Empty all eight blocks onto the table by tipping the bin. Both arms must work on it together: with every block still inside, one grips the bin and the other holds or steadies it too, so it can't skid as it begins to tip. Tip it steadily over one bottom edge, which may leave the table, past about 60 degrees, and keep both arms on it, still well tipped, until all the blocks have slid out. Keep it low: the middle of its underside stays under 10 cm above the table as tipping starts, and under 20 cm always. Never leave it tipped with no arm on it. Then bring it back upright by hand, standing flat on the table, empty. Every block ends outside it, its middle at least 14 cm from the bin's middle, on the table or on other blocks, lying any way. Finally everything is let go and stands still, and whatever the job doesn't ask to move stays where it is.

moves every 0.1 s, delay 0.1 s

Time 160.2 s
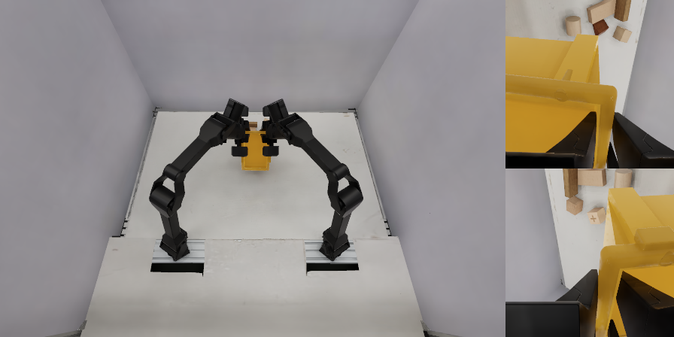C561 R508692396460577549500554416009 L496690394541577549501446584009

R499549443471500501492 L499547446471500500492
R499553449472500500492 L499552451473499500492
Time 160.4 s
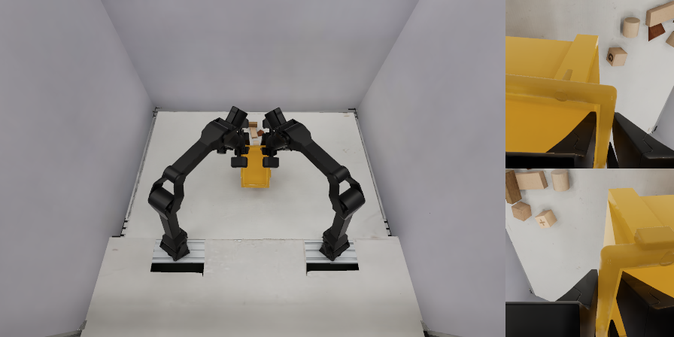C561 R508700383460586532500535406009 L496699381540586531502465594009

R500552460476500500492 L499551464476499500492
R500549469479501501492 L499548472479499500492
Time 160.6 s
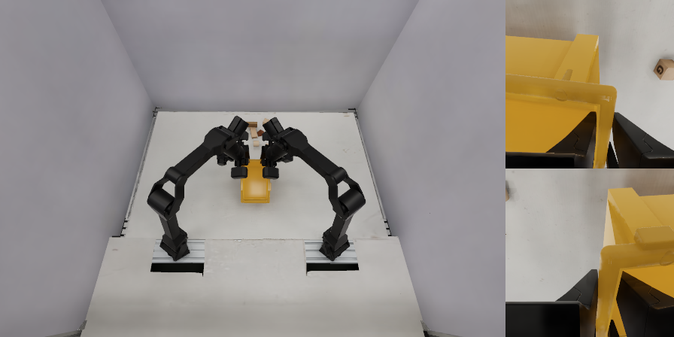C561 R508711373460591516500517401009 L496709372540590515501483599009

R500544483483501501492 L498543485484499500492
R500540492486500500492 L498539494487499500492
